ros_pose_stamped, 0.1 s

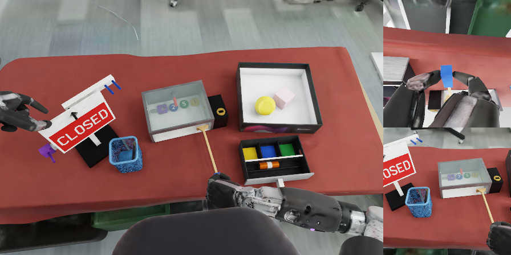R 259 -114 44, 54 0 -84, -1 100 0, 18, tips 19 17 141, 20 61 144, 4 36 88, -12 31 84, -31 31 83. L 438 285 266, 14 -64 -75, 92 37 -14, 30, tips 14 17 140, 13 71 146, 15 37 84, 30 31 80, 47 27 75. Camera 98 -6 766, 46 -7 -89, -16 -99 -1
right_pose: {position: {x: 0.2586, y: -0.1143, z: 0.0439}, orientation: {x: -0.004, y: 0.959, z: -0.001, w: 0.282}}
right_gripper: {position: 0.0177}
right_thumb: {thumb_x: 0.0191, thumb_y: 0.0169, thumb_z: 0.1408}
right_index: {index_x: 0.0201, index_y: 0.0610, index_z: 0.1442}
right_middle: {middle_x: 0.0043, middle_y: 0.0362, middle_z: 0.0876}
right_ring: {ring_x: -0.0122, ring_y: 0.0308, ring_z: 0.0841}
right_little: {little_x: -0.0307, little_y: 0.0305, little_z: 0.0829}
left_pose: {position: {x: 0.4381, y: 0.2851, z: 0.2665}, orientation: {x: 0.505, y: 0.788, z: -0.248, w: 0.250}}
left_gripper: {position: 0.0303}
left_thumb: {thumb_x: 0.0136, thumb_y: 0.0168, thumb_z: 0.1404}
left_index: {index_x: 0.0128, index_y: 0.0711, index_z: 0.1460}
left_middle: {middle_x: 0.0145, middle_y: 0.0370, middle_z: 0.0840}
left_ring: {ring_x: 0.0297, ring_y: 0.0307, ring_z: 0.0800}
left_little: {little_x: 0.0467, little_y: 0.0270, little_z: 0.0751}

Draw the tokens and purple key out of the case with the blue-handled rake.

right_pose: {position: {x: 0.3142, y: -0.1119, z: 0.0408}, orientation: {x: -0.004, y: 0.955, z: -0.002, w: 0.295}}
right_gripper: {position: 0.0000}
right_thumb: {thumb_x: 0.0190, thumb_y: 0.0168, thumb_z: 0.1408}
right_index: {index_x: 0.0201, index_y: 0.0608, index_z: 0.1441}
left_pose: {position: {x: 0.4380, y: 0.2851, z: 0.2663}, orientation: {x: 0.505, y: 0.788, z: -0.248, w: 0.251}}
left_gripper: {position: 0.0347}
left_thumb: {thumb_x: 0.0136, thumb_y: 0.0173, thumb_z: 0.1404}
left_index: {index_x: 0.0128, index_y: 0.0710, index_z: 0.1460}
